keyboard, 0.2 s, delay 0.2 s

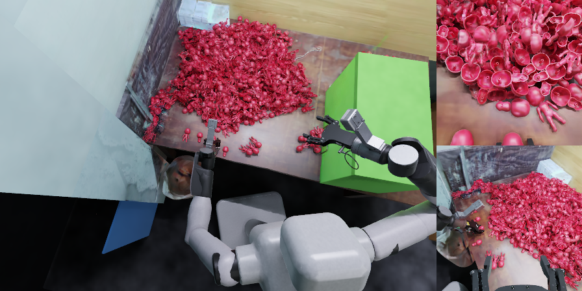R 319 731 258, -60 58 55, 64 -6 76, 70. L -30 1206 358, 9 82 57, 99 -1 -15, 38. Camera 1221, 0 97 26, 100 0 0

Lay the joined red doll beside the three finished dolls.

L> x23
